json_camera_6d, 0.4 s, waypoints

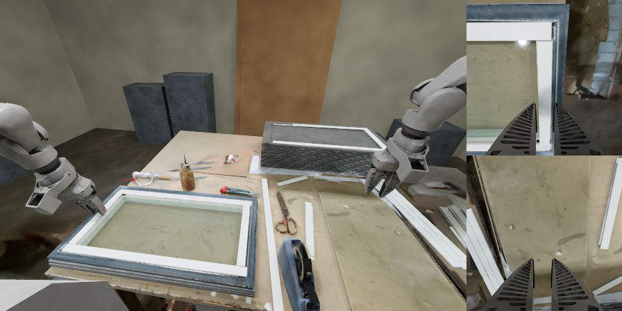R 487 126 646, 6 76 64, -96 -12 24, 33. L -490 200 679, 4 70 71, -99 -7 13, 32. Base. Camera 573, -1 -86 -51
{"right": {"position": [0.487, 0.126, 0.646], "rotation": [-0.264, 0.635, -0.726, -0.963, -0.125, 0.240], "gripper": 0.033}, "left": {"position": [-0.490, 0.200, 0.679], "rotation": [-0.141, 0.707, -0.693, -0.989, -0.073, 0.127], "gripper": 0.032}, "base": [0.000, 0.000, 0.000]}

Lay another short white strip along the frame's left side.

{"right": {"position": [0.487, 0.126, 0.647], "rotation": [-0.265, 0.636, -0.725, -0.962, -0.125, 0.242], "gripper": 0.034}, "left": {"position": [-0.493, 0.187, 0.670], "rotation": [-0.141, 0.705, -0.695, -0.989, -0.073, 0.127], "gripper": 0.033}, "base": [0.000, 0.000, 0.000]}
